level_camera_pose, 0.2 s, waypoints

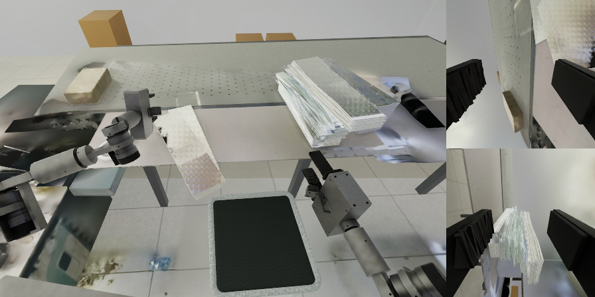R 232 441 363, -17 -1 98, -1 -100 -1, 60. L -266 441 640, -3 42 91, -1 91 -42, 71. Base. Head 8 46. Camera 550, -1 72 70, 100 2 0
R558610341483499598499400499060 L434610410497542591499591458071 B500500500 E500500

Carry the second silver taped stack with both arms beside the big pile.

R555612340480500598499400500060 L432610408494538592500592462072 E500499
